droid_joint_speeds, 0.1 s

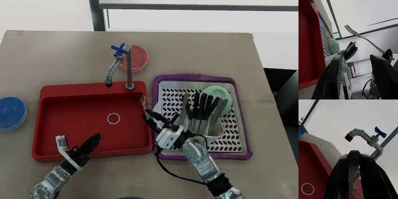R joints -39 -45 25 -4 20 -12 18, 361 -36 240, 58 79 17, 55 -54 64, 14. L joints -21 13 35 2 -96 71 3, 334 114 140, 75 -65 11, -21 -8 97, 35. Camera 12 2 885, 52 -6 -85, -3 -100 6

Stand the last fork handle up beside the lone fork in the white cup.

[-0.12, -0.26, -0.31, -0.39, 0.86, 1.02, -0.06, 1.00, -0.01, -0.01, 0.02, 0.00, 0.01, 0.02, 0.00, 0.56]
